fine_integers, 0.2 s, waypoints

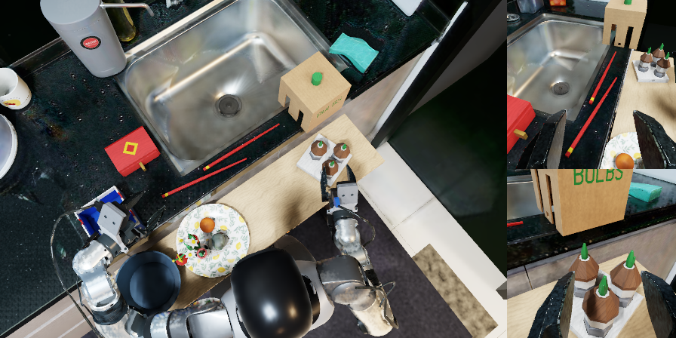R 246 -261 37, 96 -27 -8, -26 -96 7, 54. L 272 183 184, 55 -80 -26, -82 -57 2, 54. Camera 4 45 1070, 29 -10 -95, -33 -95 0
24595,-26136,3666,21381,-2100,19586,5398,27221,18259,18381,18872,-9689,14260,5402

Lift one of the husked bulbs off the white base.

22408,-24927,-519,21096,-2492,19322,5402,27227,18261,18379,18911,-9726,14247,5401
